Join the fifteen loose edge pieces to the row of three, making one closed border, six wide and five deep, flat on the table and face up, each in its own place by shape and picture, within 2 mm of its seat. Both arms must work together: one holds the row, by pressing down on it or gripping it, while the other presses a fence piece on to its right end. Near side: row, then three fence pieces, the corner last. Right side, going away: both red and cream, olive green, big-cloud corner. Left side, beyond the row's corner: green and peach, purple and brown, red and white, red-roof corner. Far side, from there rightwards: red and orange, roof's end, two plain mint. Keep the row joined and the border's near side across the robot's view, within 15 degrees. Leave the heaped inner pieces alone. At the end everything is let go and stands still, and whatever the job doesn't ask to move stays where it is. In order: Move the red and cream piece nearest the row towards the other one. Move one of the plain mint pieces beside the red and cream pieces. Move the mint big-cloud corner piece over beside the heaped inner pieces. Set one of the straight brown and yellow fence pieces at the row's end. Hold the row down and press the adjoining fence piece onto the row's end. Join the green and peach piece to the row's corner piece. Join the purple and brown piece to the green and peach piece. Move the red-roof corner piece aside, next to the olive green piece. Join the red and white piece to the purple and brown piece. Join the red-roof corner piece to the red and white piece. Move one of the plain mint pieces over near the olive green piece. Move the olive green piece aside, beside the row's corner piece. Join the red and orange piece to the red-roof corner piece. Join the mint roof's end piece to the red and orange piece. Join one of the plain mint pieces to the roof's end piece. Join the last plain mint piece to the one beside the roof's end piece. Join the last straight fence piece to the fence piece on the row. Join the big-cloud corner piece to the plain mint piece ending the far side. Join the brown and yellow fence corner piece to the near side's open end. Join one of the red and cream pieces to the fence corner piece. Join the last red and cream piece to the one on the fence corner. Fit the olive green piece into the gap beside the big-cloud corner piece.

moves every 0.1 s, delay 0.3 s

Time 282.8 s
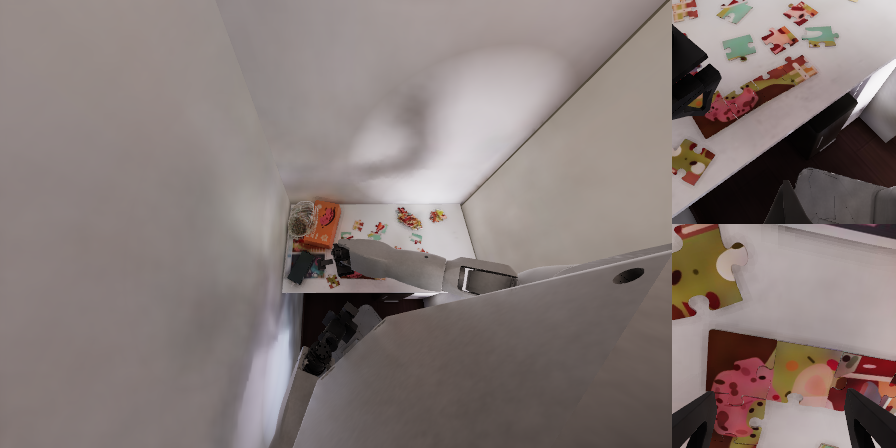C564 R501735309501600503486498599068e593645264 L510702266548562562578501438000e458635132 E462565

R532514482495545496500e405495374
R537518475493539495500e418492389
R536519471493533495500e430490405
R533518471493527495500e442489422
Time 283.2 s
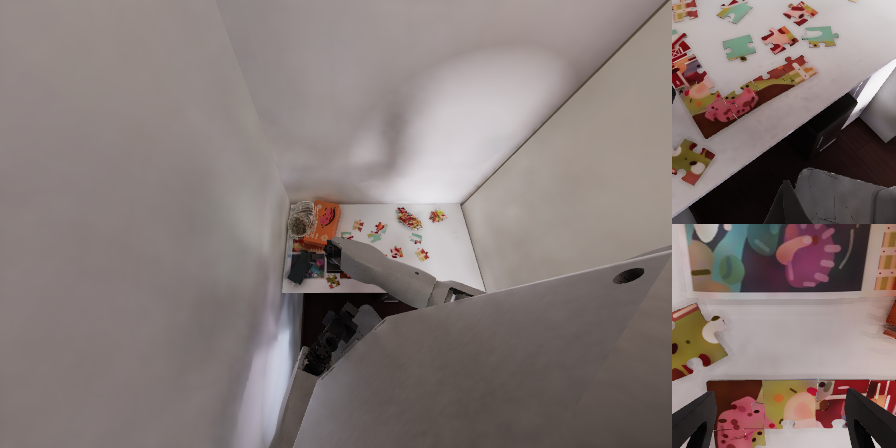C564 R494730315496600507505493600068e580649247 L510702266548562562578501438000e458635132 E462565

R529516473494522495500e455490439
R522513475494515496500e467491456
R512509479495509498500e480493472
R500503486497503500500
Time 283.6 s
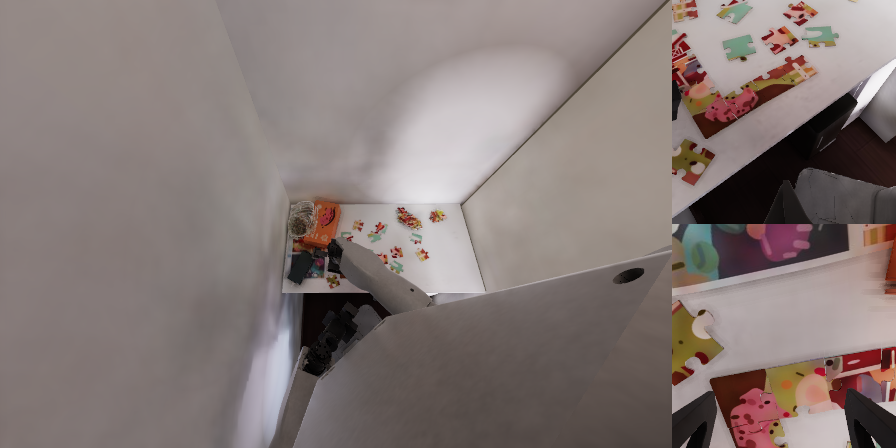C564 R500733313500600505526495596068e568649232 L510702266548562562578501438000e458635132 E462565

R496500495
R498498501
R499498502
hold
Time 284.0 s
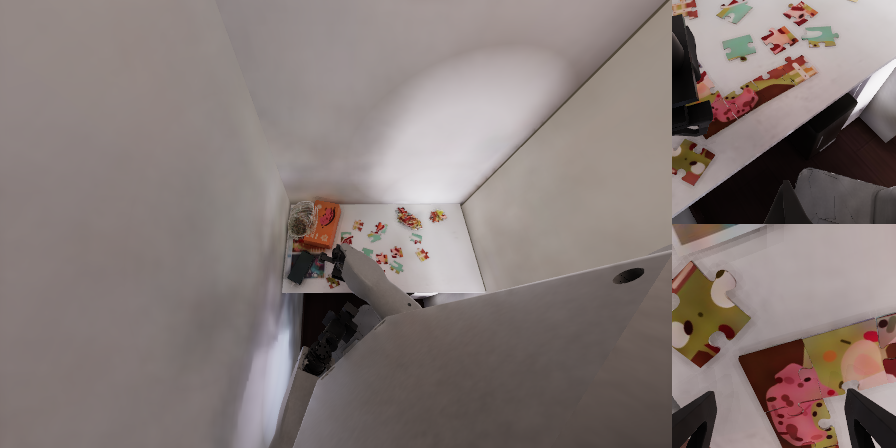C564 R503736306502600499533500594068e562647223 L510702266548562562578501438000e458635132 E462565

hold
R509497512503500502500
R519496523505500504500
R526495529505500505500
R520498516503500502500
R518498515503500502500
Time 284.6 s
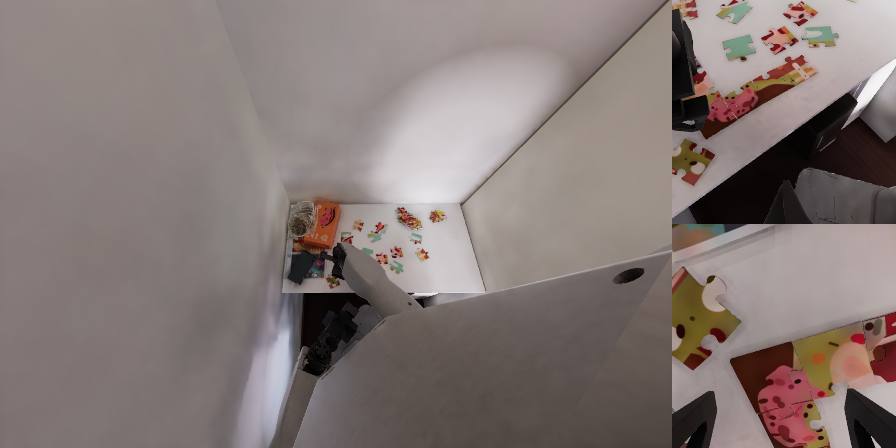C564 R505734312499600503534497594068e563647224 L510702266548562562578501438000e458635132 E462565

R517496520504499505500
R521495526505499505500
R519497518503500502500
R518497517503500502500
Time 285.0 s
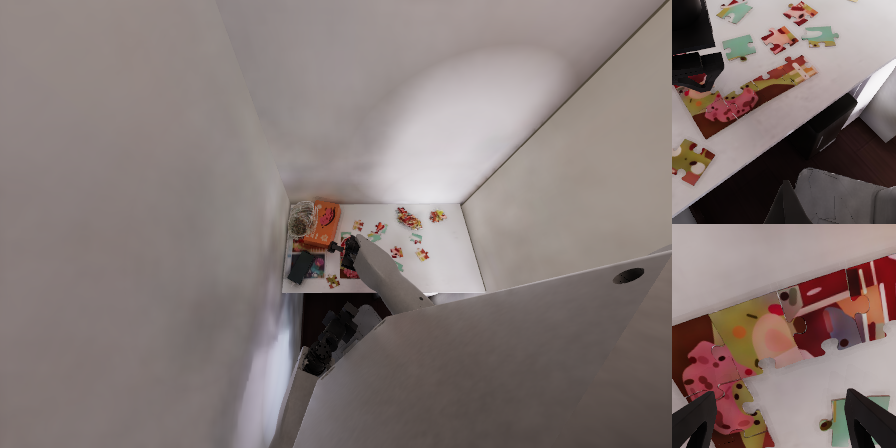C564 R512733320493599508534495594068e567648225 L510702266548562562578501438000e458635132 E462565

R518496521504500504500
R520496523504500505500
R517497517503500503500
R515498514503499502500e516500507
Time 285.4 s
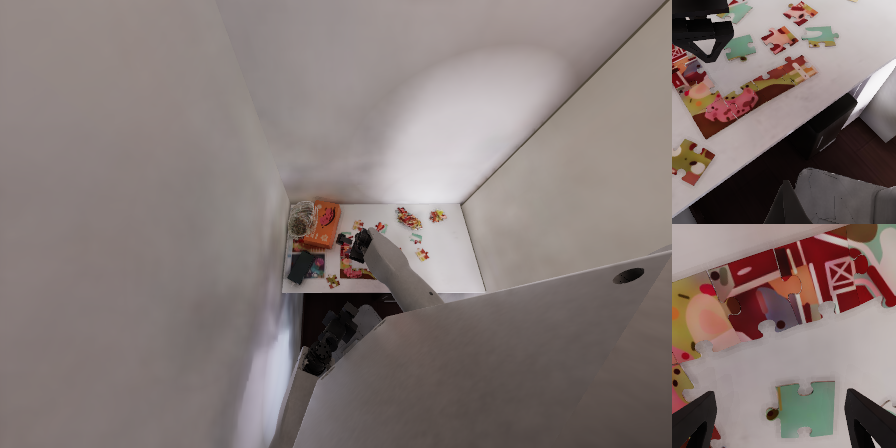C564 R520732329489598514534491593068e571648228 L510702266548562562578501438000e458635132 E462565

R511498512503499502500e517500507
R511498510
R511498510502500501500
R508498508
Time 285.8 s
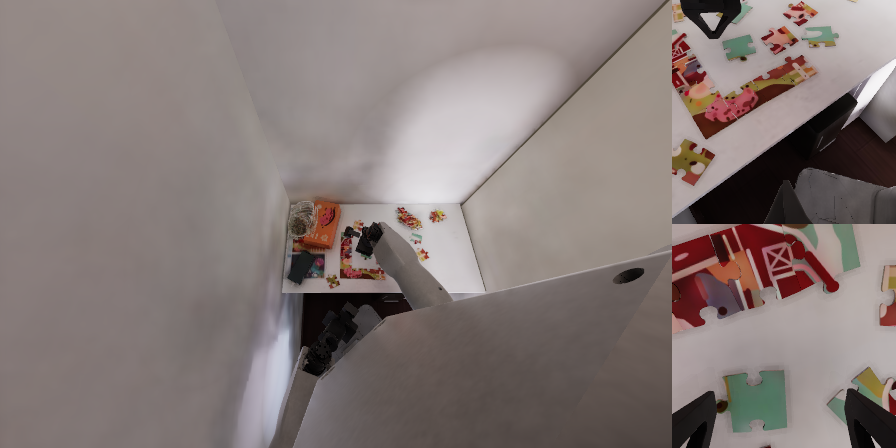C564 R526731336484597518535488593068e574648230 L510702266548562562578501438000e458635132 E462565

R507499506501500501500
R504499505501499502500
R505499505e511499505
R507499505e512499505
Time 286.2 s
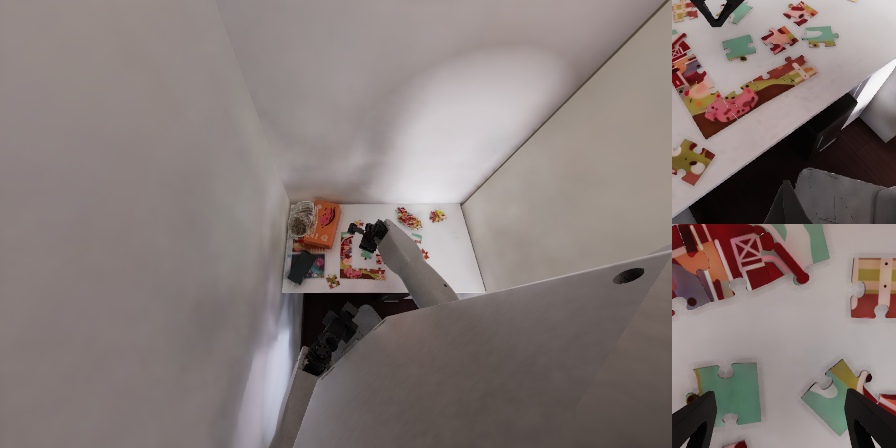C564 R530730340483596520535486593068e577648232 L510702266548562562578501438000e458635132 E462565

R509500506502500500500
R504501502
R500502497
R499501496
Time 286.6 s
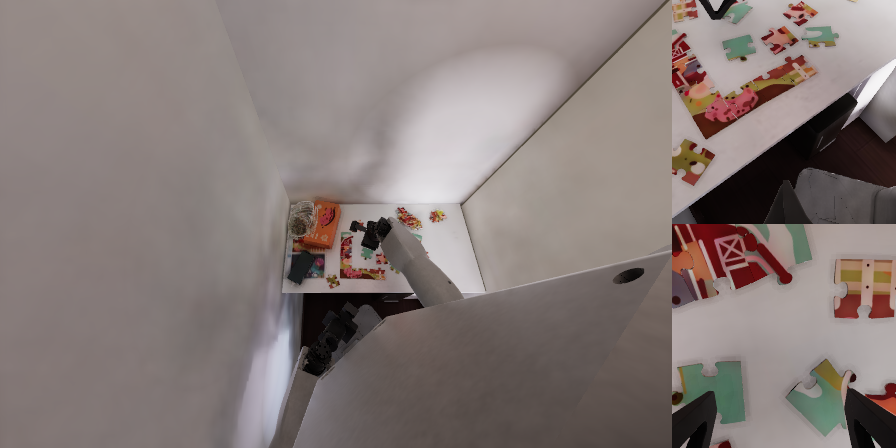C564 R533729343482596523535485592068e580648233 L510702266548562562578501438000e458635132 E462565

R499501497
R500500497
R500500498
hold
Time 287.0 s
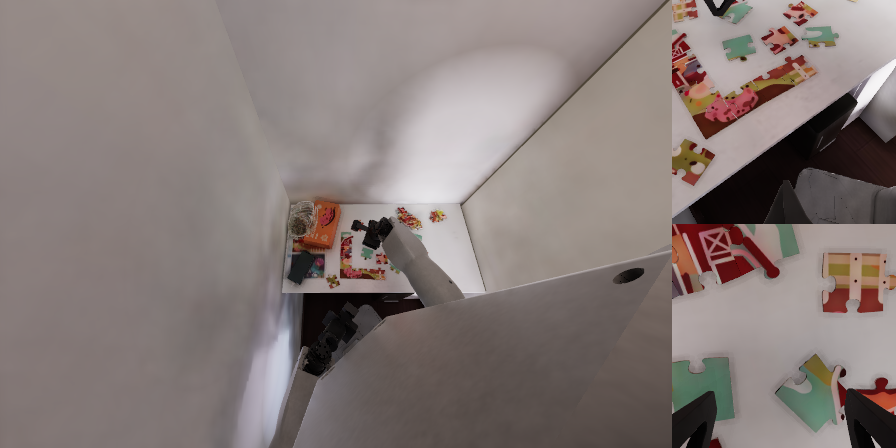C564 R533730343482596523536484592068e580648233 L510702266548562562578501438000e458635132 E462565

hold
hold
hold
R499498501e501499502
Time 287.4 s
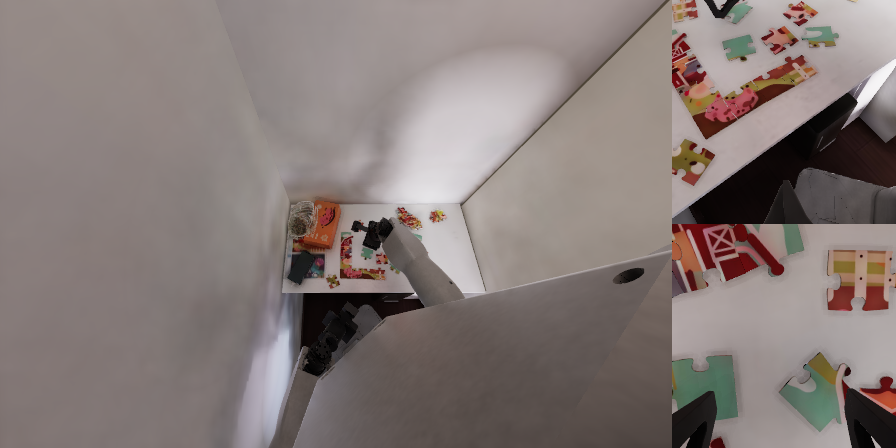C564 R533730342482596523536485592068e580648233 L510702266548562562578501438000e458635132 E462565

R496497503e503499504
R494495506501499501500e505499506
R491493509503498502500e507499508
R491491513504499502500e510499511
R488489514504499503500e512499514
R485488515504498504500e513499516
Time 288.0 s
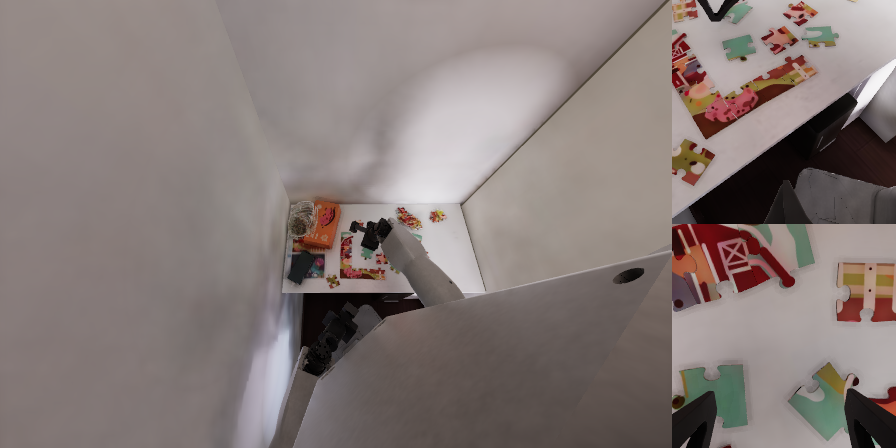C564 R530730343480595523535485593068e582648234 L510702266548562562578501438000e458635132 E462565

R485487516504498503500e515498519
R484486515504498503500e517498521
R484486514504498503500e518497522
R485486513504498503500e519496523
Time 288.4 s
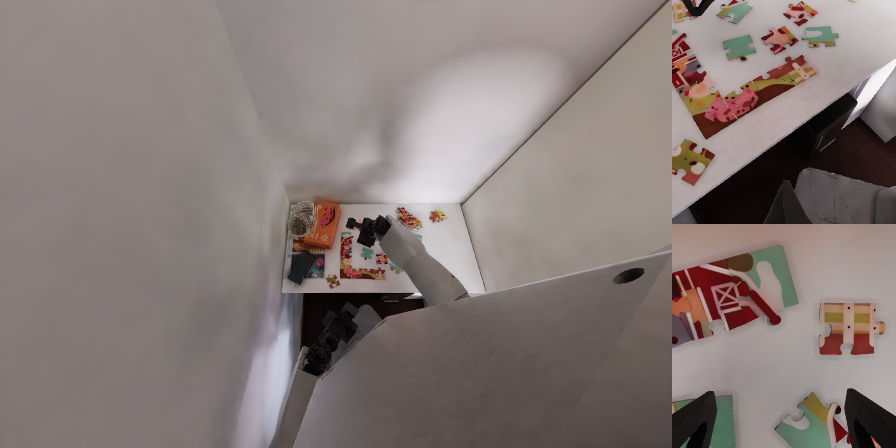C564 R524726347473593527534483593068e587648239 L510702266548562562578501438000e458635132 E462565

R486487512504498503500e521495524
R487487510503498503500e522493526
R489489508502498503500e522492527
R492491507502498502500e522491527
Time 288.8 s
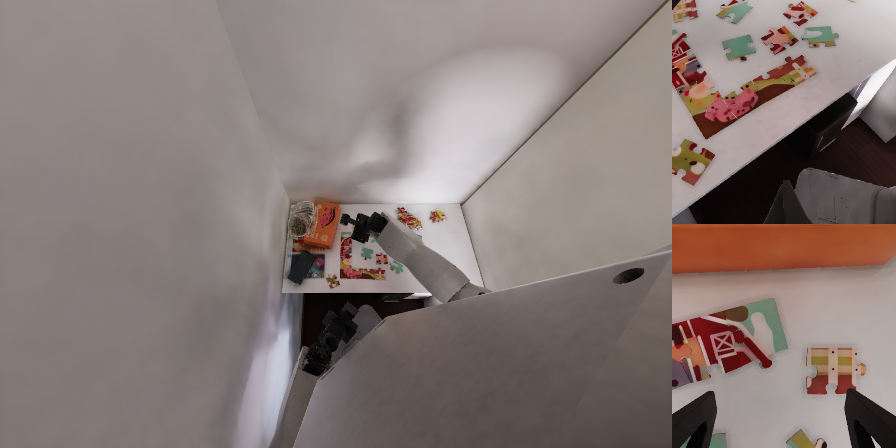C564 R516722350467589530532481593068e594647247 L510702266548562562578501438000e458635132 E462565

R496493505e522490528
R498495503e523488528
R501496501500499500500e523487528
R505498501499500499500e523486527
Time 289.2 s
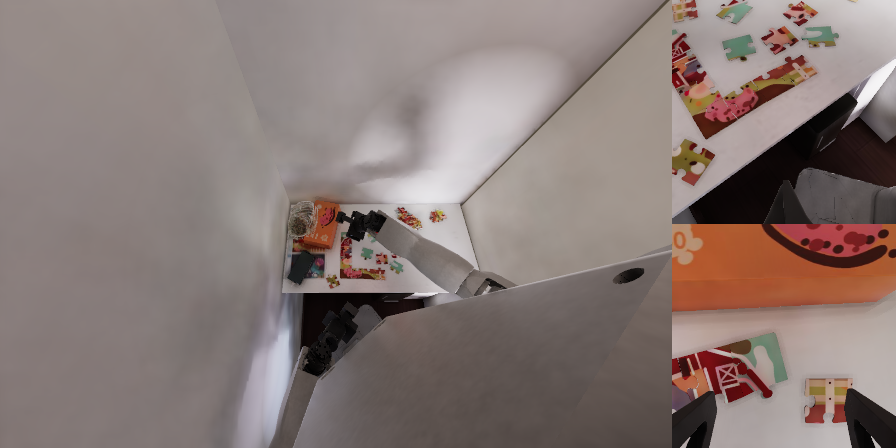C564 R511719350463588531531481593068e602644257 L510702266548562562578501438000e458635132 E462565

R510500500e522485527
R512502498499500497500e522484526
R515503497498500496500e521483525
R519504498498501495500e519482525
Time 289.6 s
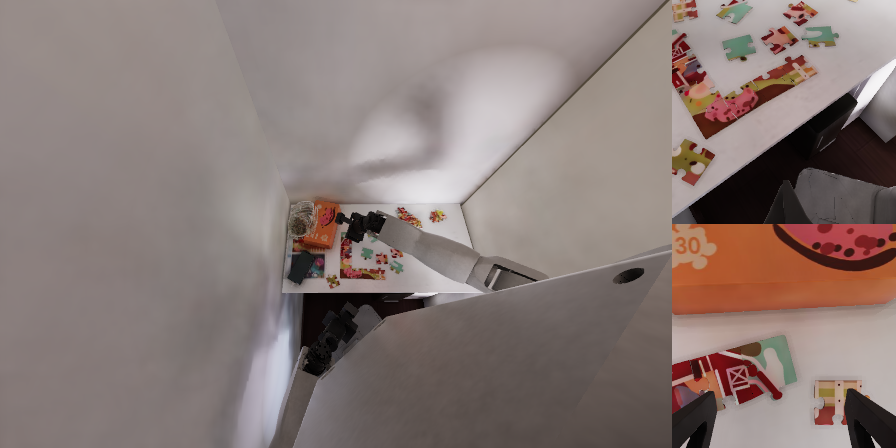C564 R511720348463588529532483593068e611639267 L510702266548562562578501438000e458635132 E462565

R521504499499501495500e519482523
R523505499499501495500e518482522
R525506498498502494500e516482520
R525505498498502494500e515483519
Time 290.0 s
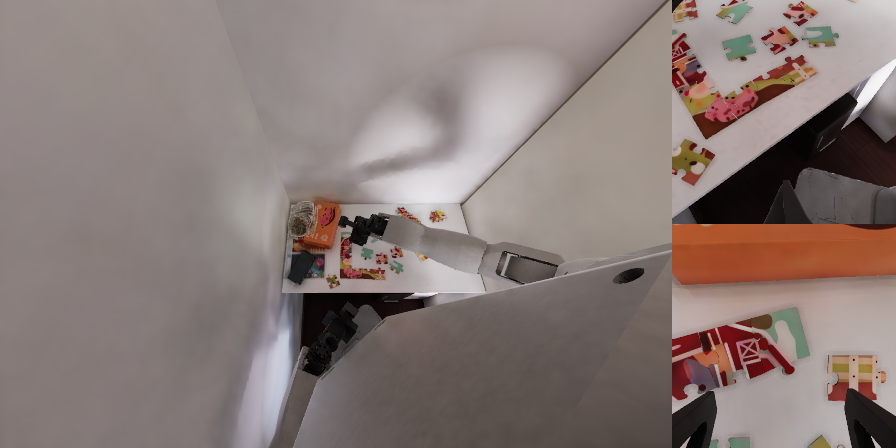C564 R517723345467591526532485593068e619633275 L510702266548562562578501438000e458635132 E462565

R524503500499501495500e513483517
R523502500499501495500e512484515
R522503500499502495500e510486513
R519502500499501495500e508488511
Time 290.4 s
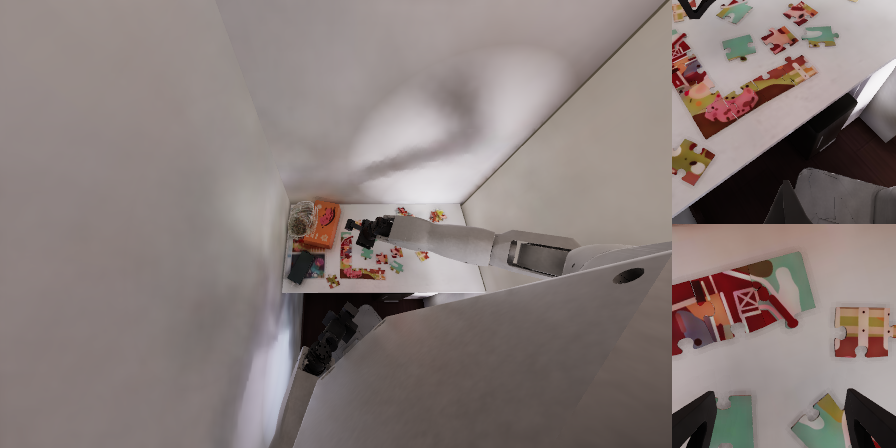C564 R526726342474594523534486593068e625627282 L510702266548562562578501438000e458635132 E462565

R515501501499501496500e507490509
R512499501e505492506
R507498502e503495504
R504499501e502497502
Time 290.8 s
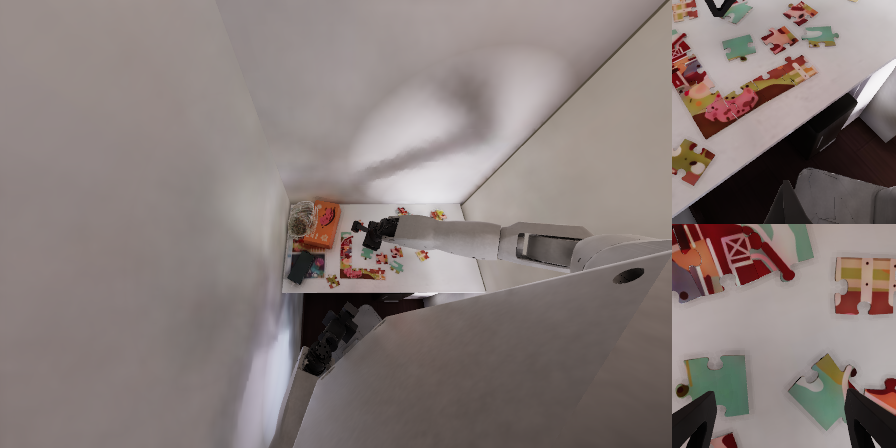C564 R533728341480596521535487593068e628623286 L510702266548562562578501438000e458635132 E462565

hold
hold
hold
hold
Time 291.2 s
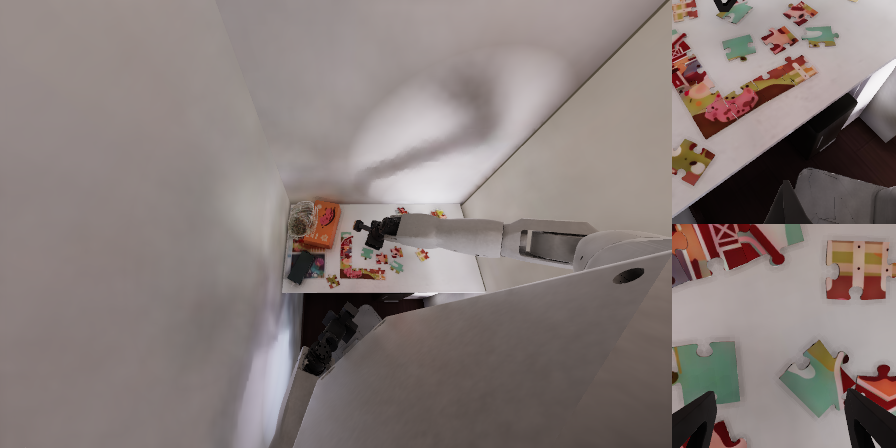C564 R535728341481596521535486593068e629621287 L510702266548562562578501438000e458635132 E462565

Re500491514
Re501483526
R501496506e500479533
R499492515e497477536
R499493511e495476537
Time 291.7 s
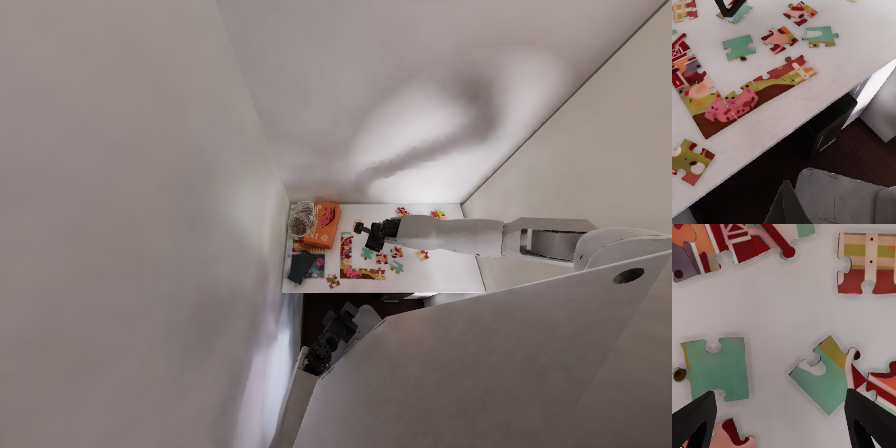C564 R536730337482597519534489593068e629619291 L510702266548562562578501438000e458635132 E462565

R503499501e495475536
R506501499e494475534
R508501499e493475533
R507498504e492475533
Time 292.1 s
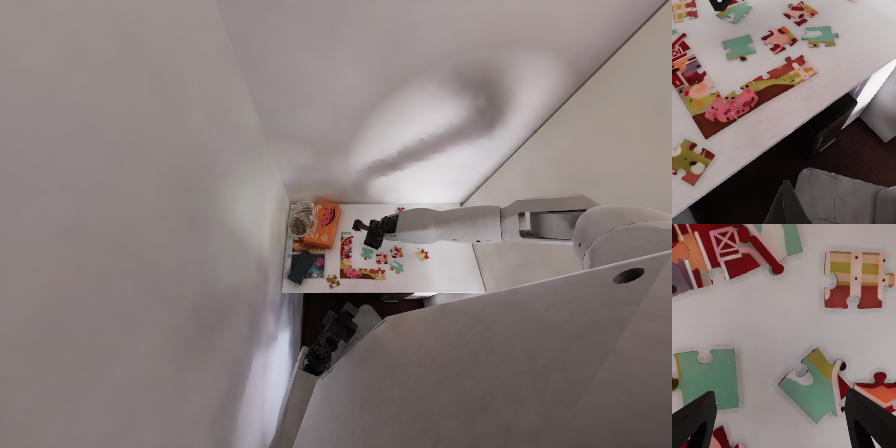C564 R533727342480596522534486593068e628612302 L510702266548562562578501438000e458635132 E462565

R505496508e490476532
R504497507e489477530
R505499503e488478528
R508501499e488479526
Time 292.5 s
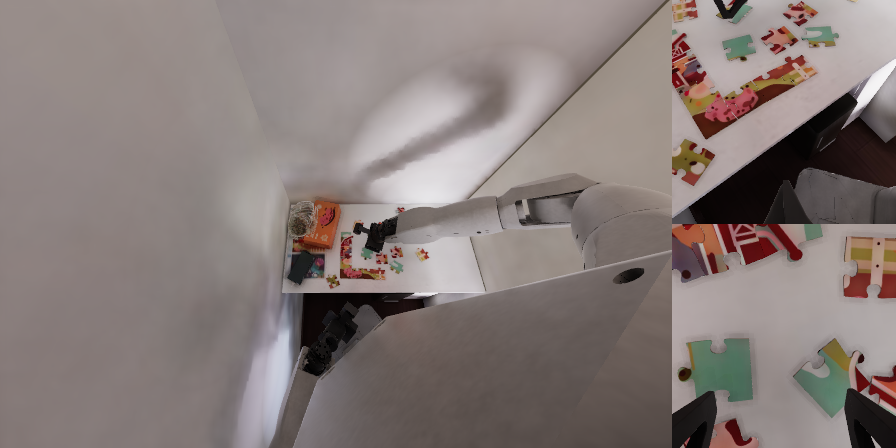C564 R534728340481596521534487593068e626606311 L510702266548562562578501438000e458635132 E462565

R507500501e487479526
R506500502e486480525
R504499503e484480525
R502497505
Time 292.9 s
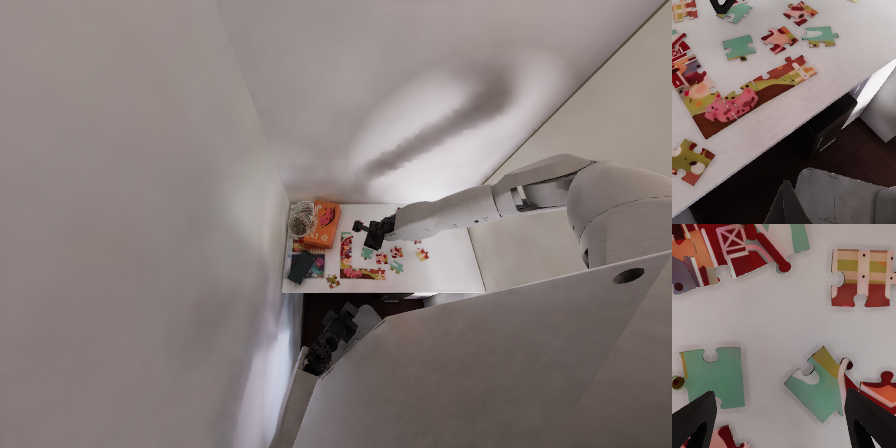C564 R535728340481596521534487593068e622601319 L510702266548562562578501438000e458635132 E462565

R503498503
R507502497
R511506491498500498500
R508504494
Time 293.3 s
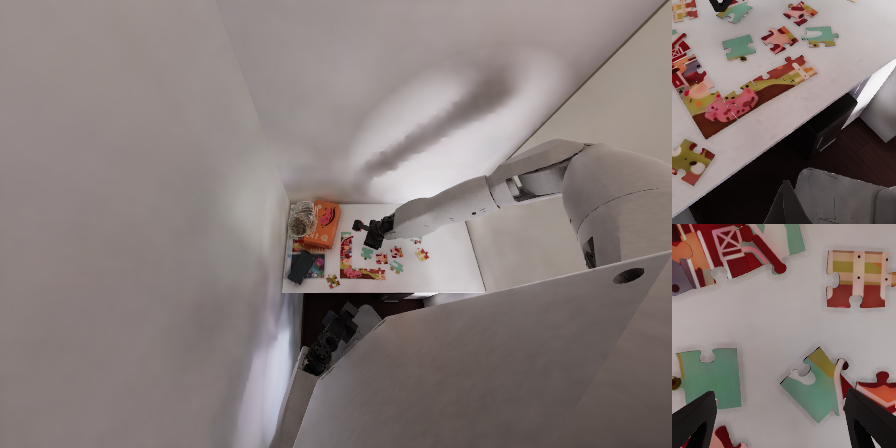C564 R532726344480595523535485592068e620597324 L510702266548562562578501438000e458635132 E462565

R503501499
R499498503
hold
R502500498
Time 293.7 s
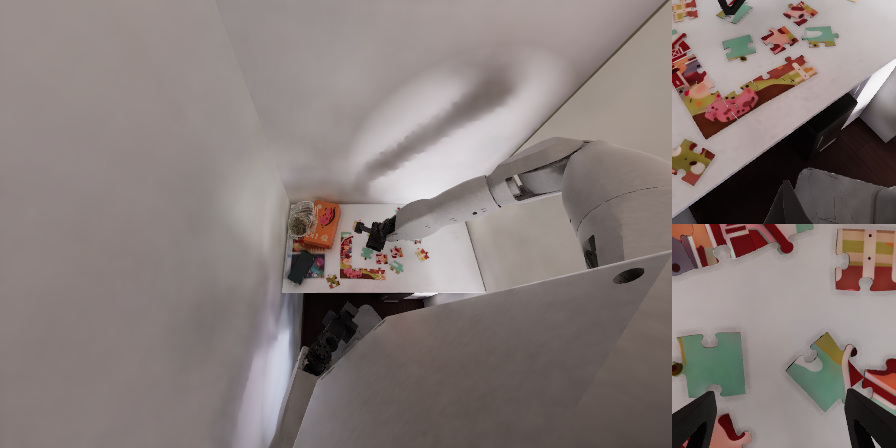C564 R536728340482596521535486593068e619596325 L510702266548562562578501438000e458635132 E462565

R503501497
R502501498
hold
hold
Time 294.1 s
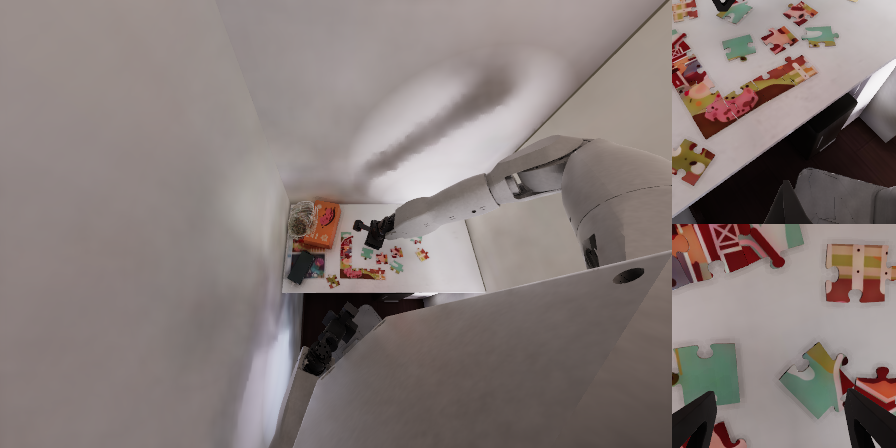C564 R535728341481596521535486593068e619596325 L510702266548562562578501438000e458635132 E462565

R505500504499504499507
R511500510497509497507
R514499515497510497500
R514498519498510497500e508503492
R510499512497523501500e510507488
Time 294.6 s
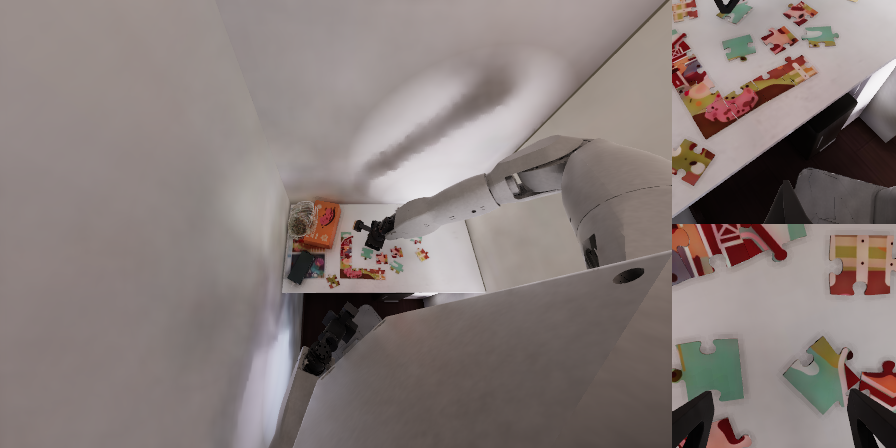C564 R537728342484597519540489591074e619596325 L510702266548562562578501438000e458635132 E462565

R508502500494536505500
R508506490493538507500
R507506491494537507500
R505503495495538507500
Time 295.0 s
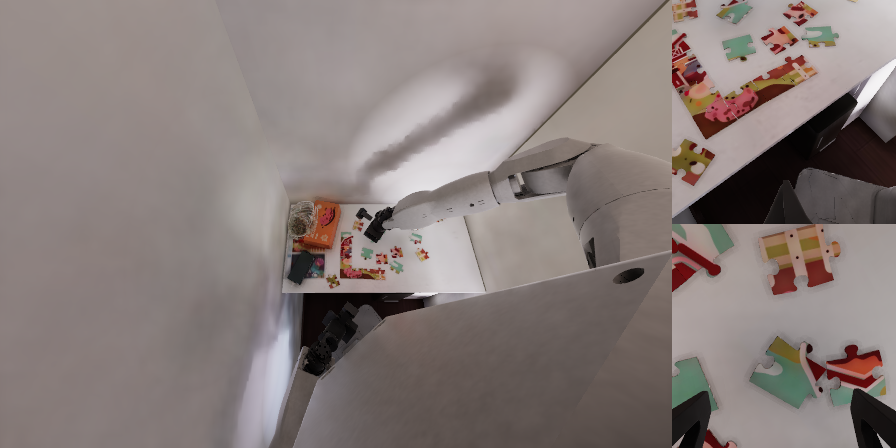C564 R538726350487597520568494573074e622597322 L510702266548562562578501438000e458635132 E462565

R502502497494538507500
R509501506495526503500
R516501514497514499500
R520500520497510498500
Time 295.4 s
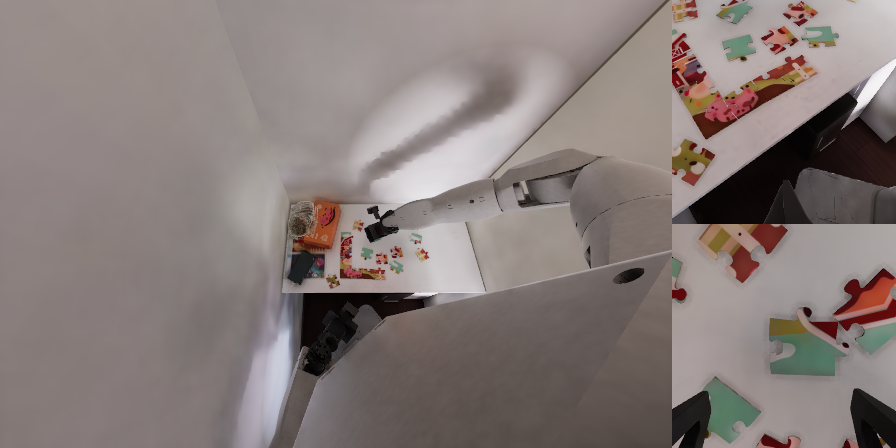C564 R541728347488598518597507524074e624600318 L510702266548562562578501438000e458635132 E462565

R518498522497510498500
R518503521497510498500
R515509517497510498500e499509493
R513511515497510499500e498513490
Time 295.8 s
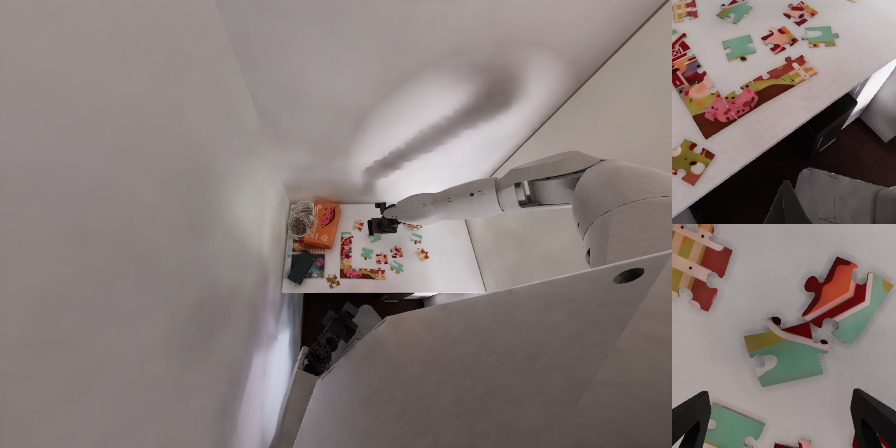C564 R546728353492599515600507506074e625601317 L510702266548562562578501438000e458635132 E462565

R512515507496510499500
R510519497494509498500
R503518498495509499500
R497515500496509500500e490522486
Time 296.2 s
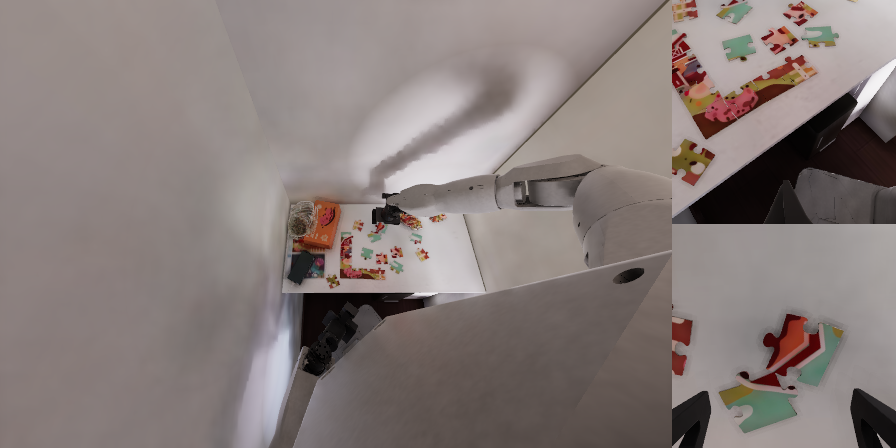C564 R552730362495599513599506490074e624603316 L510702266548562562578501438000e458635132 E462565

R496513501497509500500e491524483
R499513496497507500500
R505514488497503498500
R502508491497502499500
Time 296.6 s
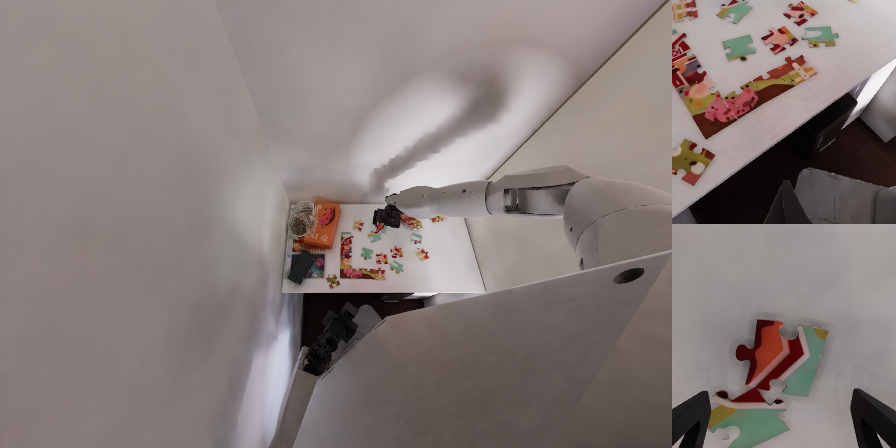C564 R552735365496600509597506476074e621609313 L510702266548562562578501438000e458635132 E462565

R499502500499503500500e498513486
R499500503499503500500e498515484
R498504498499503500500
R503510488497502499500
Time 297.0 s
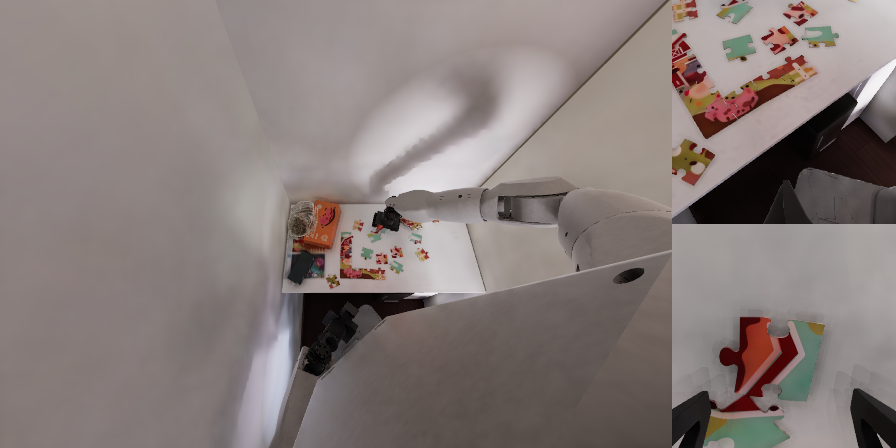C564 R553739362499600505596502472074e619613309 L510702266548562562578501438000e458635132 E462565

R502508491498502499500
R500503500499502500500e497511488
R499501501499502500500e496513486
R499503498499503501500
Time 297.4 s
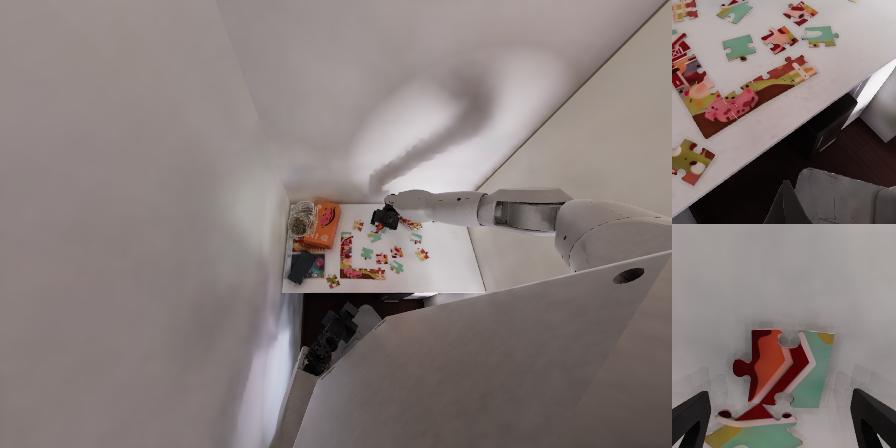C564 R553741361499600503595502469074e618617305 L510702266548562562578501438000e458635132 E462565

R501507491
R502506494498502499500
R500502499e495509490
R498501501499502500500e495511488
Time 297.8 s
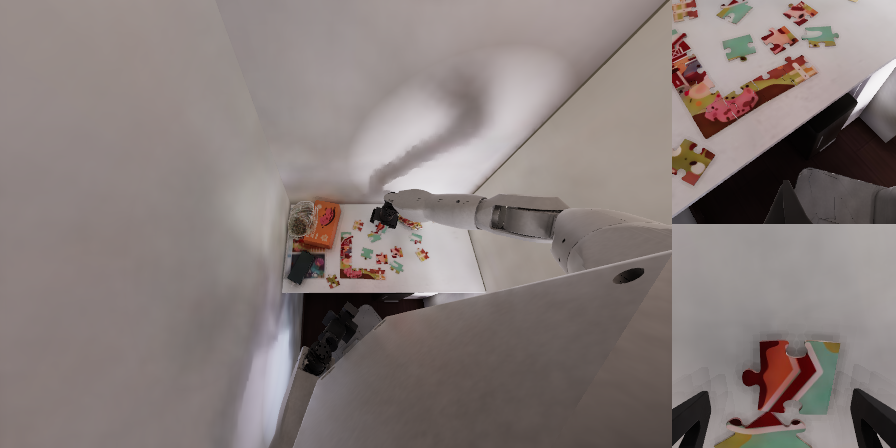C564 R553741363499600504594502465074e617620302 L510702266548562562578501438000e458635132 E462565

R496502498498502501500
R499505494498502500500
R502504496
R501503499499502500500
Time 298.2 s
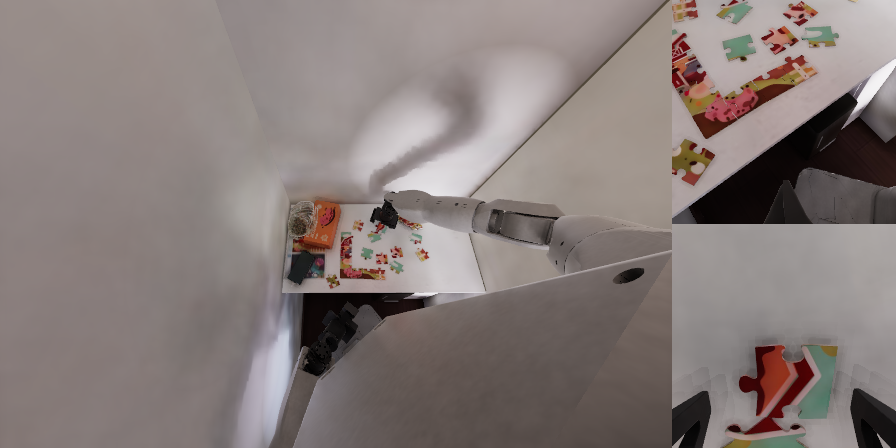C564 R552741364499600502593502463074e616623300 L510702266548562562578501438000e458635132 E462565

Re496507492
Re496506492
R498501497
R499502494
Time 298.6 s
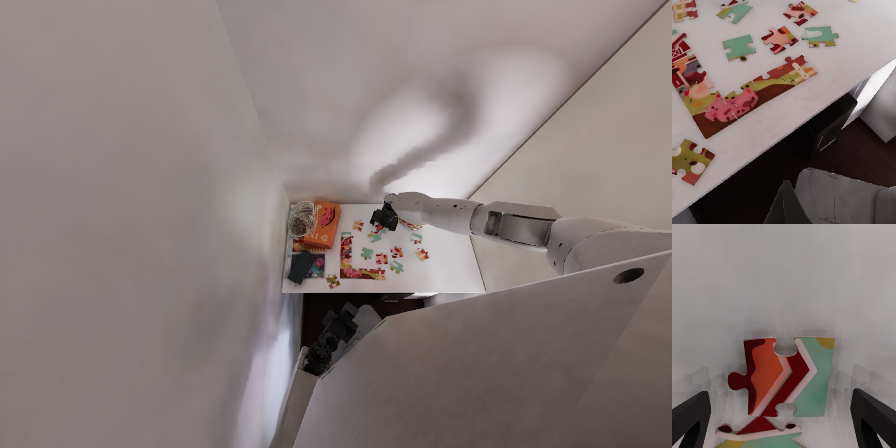C564 R553742363499600501592501460074e615624299 L510702266548562562578501438000e458635132 E462565

R500501496
hold
hold
hold
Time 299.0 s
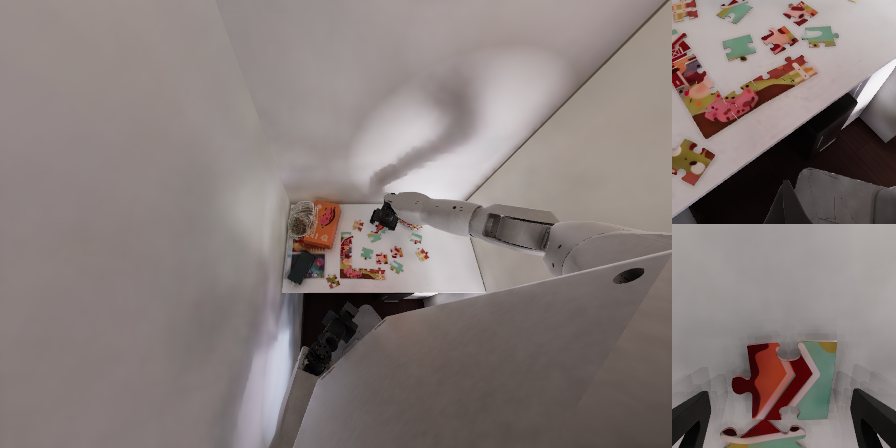C564 R553743363499600501592501460074e614625298 L510702266548562562578501438000e458635132 E462565

R499502501500500500495
R499504502500500500495
R498506502
R497505503
R496502503e493505496
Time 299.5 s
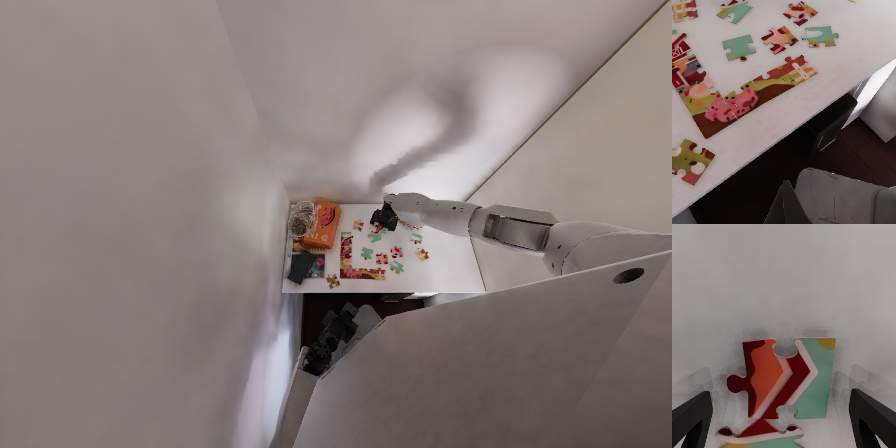C564 R553744362500600500592500460069e613626297 L510702266548562562578501438000e458635132 E462565

R497499502e496504496
R498500500
R501501498
hold
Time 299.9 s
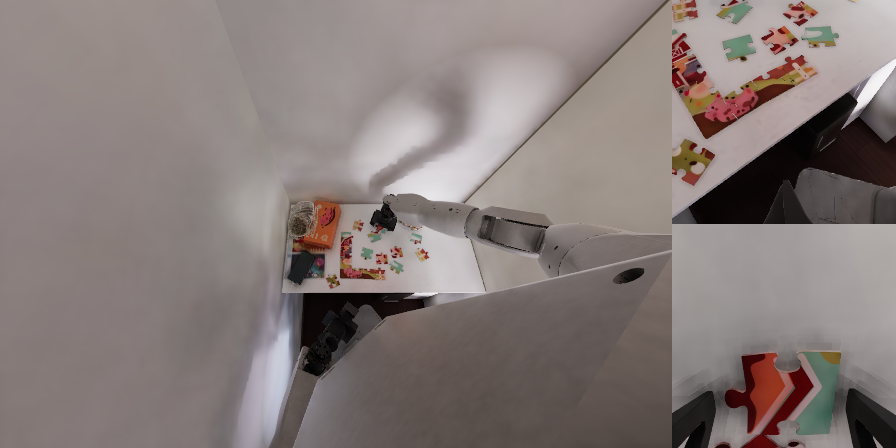C564 R551745364499600501592502460069e611627297 L510702266548562562578501438000e458635132 E462565

hold
hold
hold
R500500500
R500501500
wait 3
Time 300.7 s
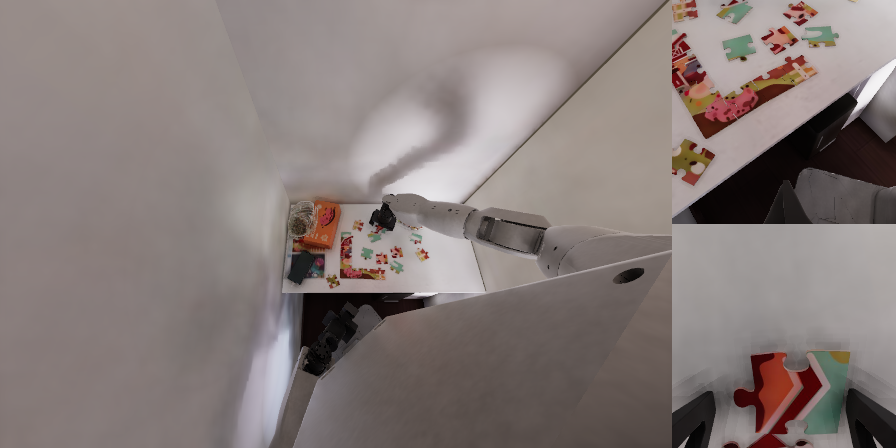C564 R552745363499600501592501460069e611628296 L510702266548562562578501438000e458635132 E462565

hold
R499500500500500500495
R499500500500500500495
R500500499500500500492
R501499500500500500492
R501499500500500500492
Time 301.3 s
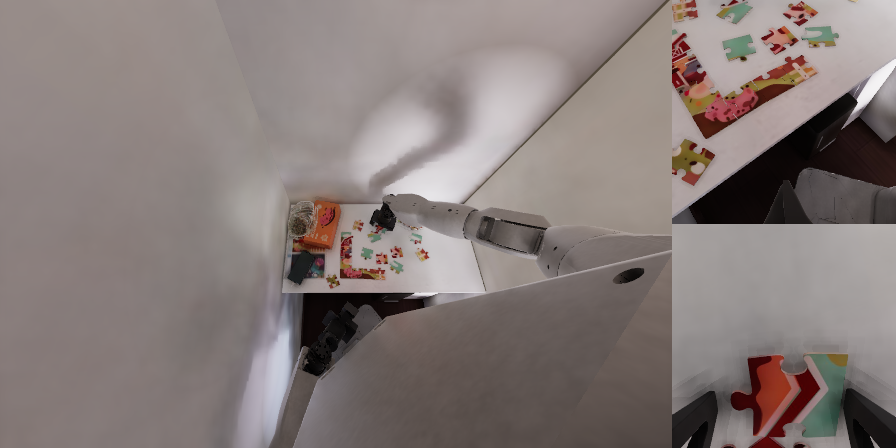C564 R552745364499600501592502460064e611628296 L510702266548562562578501438000e458635132 E462565

R501499500500500500492
R500499500500500500492
R500499500500500500492
R500499500500500500495
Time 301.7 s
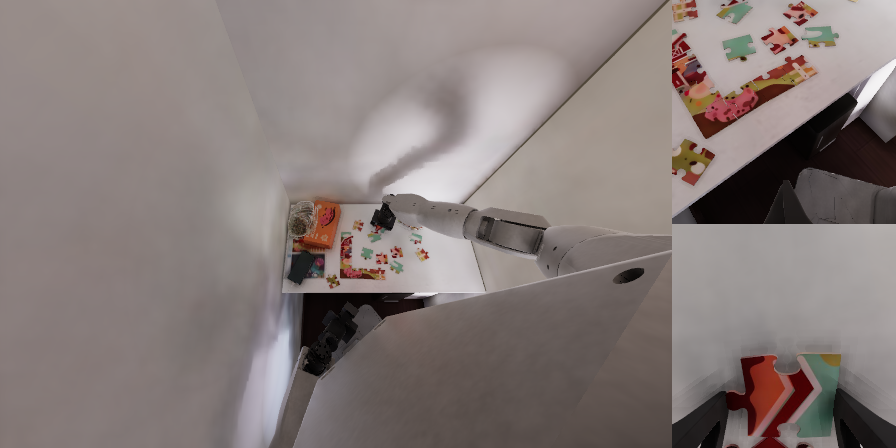C564 R552745364499600501592502460055e611628296 L510702266548562562578501438000e458635132 E462565

R503493501500500500506
R506487502
R492477497500492500500
R477468494500484500500
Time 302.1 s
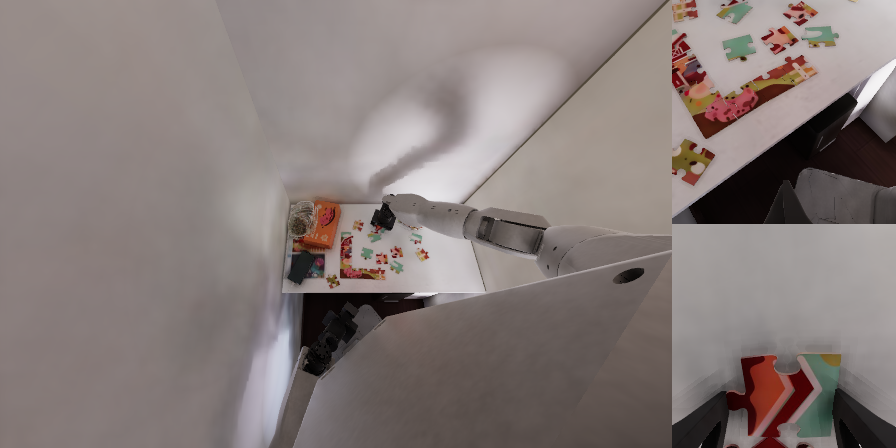C564 R552745363499600501592501460055e612627296 L510702266548562562578501438000e458635132 E462565

R478477497501465501500
R487489504502450502500
R500495506501447500500
R504492512502448499500
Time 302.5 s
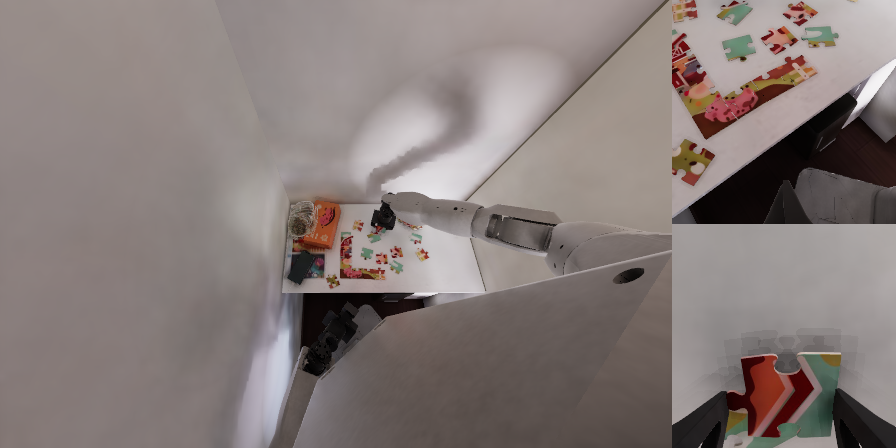C564 R547737359499600500599501487055e615623299 L510702266548562562578501438000e458635132 E462565

R503491513503447499500e499466540
R498490513503444500500e494462544
R484489507502453500500e488471538
R472487502501462500500e482479532
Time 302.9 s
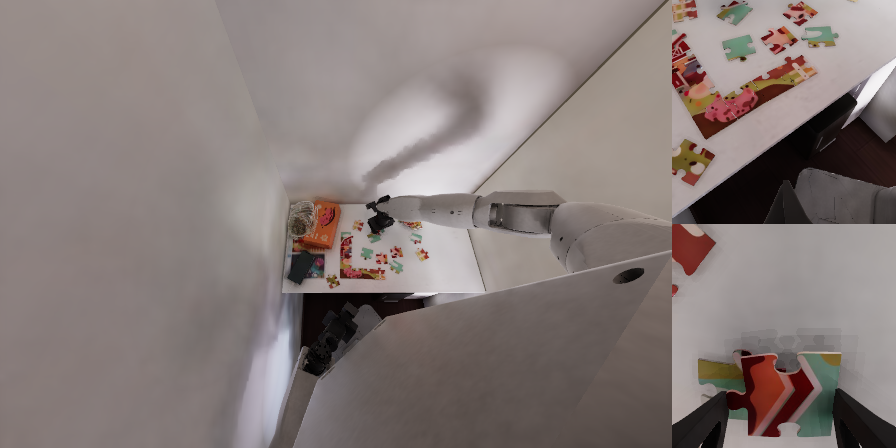C564 R547739357500600499583501555055e616616308 L510702266548562562578501438000e458635132 E462565

R460486497500470500500e477487526
R465487499500481501500e480491519
R459490497500486502500
R461493495500487501500
